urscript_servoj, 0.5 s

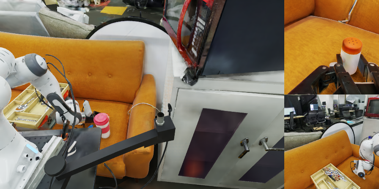R joints 10 99 -16 -79 -99 134 -4, 482 -246 76, 31 -83 -45, -92 -38 6, 31. Camera -339 -469 1073, 73 -4 -68, -6 -100 0
servoj([0.1692, 1.7342, -0.2871, -1.3719, -1.7213, 2.3312, -0.0717])
rq_move(163)

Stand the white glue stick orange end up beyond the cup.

servoj([0.1653, 1.7191, -0.2790, -1.3952, -1.7395, 2.3397, -0.0568])
rq_move(104)
